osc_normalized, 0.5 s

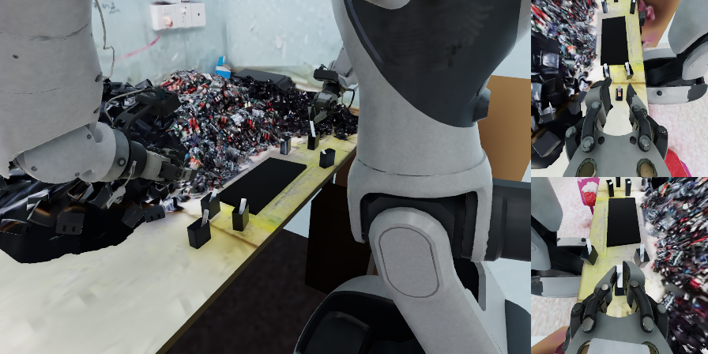R 280 -261 101, 3 91 -42, 100 -3 0, 9. L 286 287 179, -3 -83 -55, -100 4 0, 23. Camera -111 654 472, 45 -73 -51, -85 -53 0

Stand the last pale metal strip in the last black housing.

[0.000, -0.033, -0.145, 0.000, 0.000, 0.000, 1.00, 0.000, 0.000, 0.000, 0.000, 0.000, 0.000, 0.60]
